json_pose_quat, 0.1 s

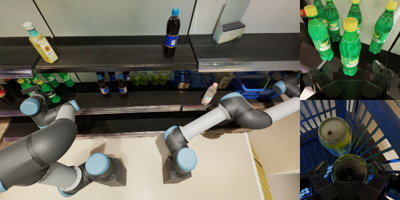R 526 -1069 97, 42 -22 -88, -46 -89 0, 85. L 435 650 191, 74 36 -57, 44 -90 1, 85. Camera -168 -19 960, 57 -4 -82, -5 -100 2
{"right": {"position": [0.526, -1.069, 0.097], "rotation": [0.058, 0.941, -0.231, 0.239], "gripper": 0.085}, "left": {"position": [0.435, 0.650, 0.191], "rotation": [0.102, -0.863, -0.203, -0.452], "gripper": 0.085}}

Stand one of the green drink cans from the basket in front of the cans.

{"right": {"position": [0.523, -1.069, 0.092], "rotation": [0.059, 0.941, -0.235, 0.238], "gripper": 0.043}}
